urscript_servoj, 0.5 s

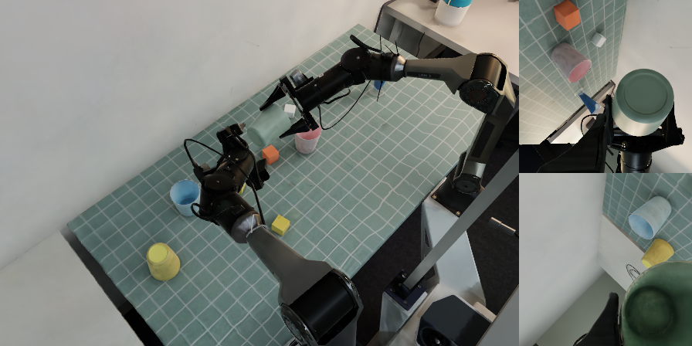R joints 20 100 -76 71 44 37, 391 -3 242, 32 83 -46, -72 -11 -69, 73. L joints -5 83 -65 -66 51 -42, 361 105 275, 46 -76 -45, 71 1 70, 85. Camera -30 456 985, 39 -38 -84, -69 -72 0
servoj([0.3444, 1.7381, -1.3337, 1.2367, 0.7743, 0.6425]) # right
rq_move(69) # right
servoj([-0.0809, 1.4529, -1.1279, -1.1514, 0.8987, -0.7279]) # left
rq_move(38) # left

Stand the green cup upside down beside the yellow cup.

servoj([0.3285, 1.7385, -1.3255, 1.2978, 0.7836, 0.6119]) # right
rq_move(86) # right
servoj([-0.1026, 1.4513, -1.1251, -1.1949, 0.8959, -0.7351]) # left
rq_move(37) # left
